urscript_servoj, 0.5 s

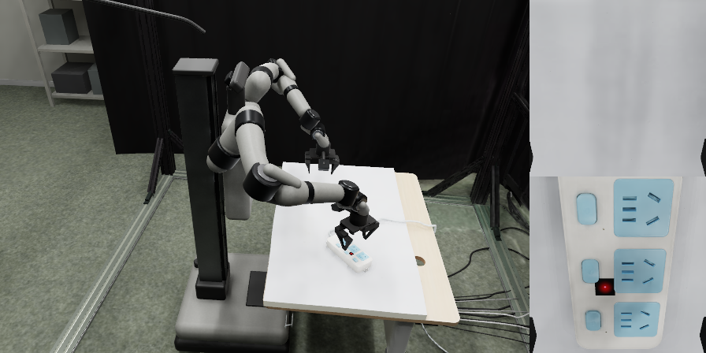R joints -56 70 -65 -113 -19 -4 -69, 440 -234 81, 0 1 -100, 79 61 1, 89. L joints -54 74 -76 -141 -7 58 -58, 341 192 71, -2 2 -100, -100 -2 2, 89. Torso joints 440. Base. Camera 221 -1312 1066, -6 82 -56, 100 7 0
servoj([-0.9790, 1.2280, -1.1384, -1.9703, -0.3366, -0.0676, -1.2039]) # right
rq_move(2) # right
servoj([-0.9428, 1.2910, -1.3207, -2.4616, -0.1297, 1.0150, -1.0139]) # left
rq_move(2) # left
set_torso([0.440])
set_base([0.000, 0.000, 0.0000])

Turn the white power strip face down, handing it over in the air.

servoj([-0.9246, 1.1796, -1.1374, -1.9051, -0.3974, -0.0676, -1.1727]) # right
